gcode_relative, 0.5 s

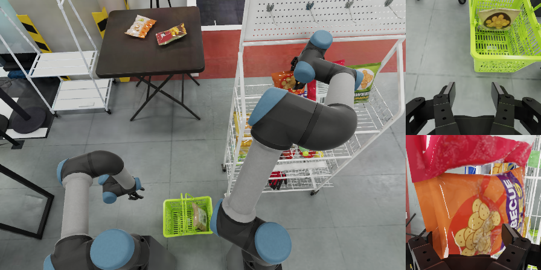R 717 -487 1050, 24 2 -97, -97 -6 -24, 79. L 436 383 314, -9 -65 -76, -99 0 11, 48. Camera -107 -43 1907, 53 0 -85, -3 -100 -2

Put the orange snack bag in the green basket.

T1 G91 G1 X-51.6 Y3.1 Z0.0 A-1.1 B12.7 C-0.8 S70.0
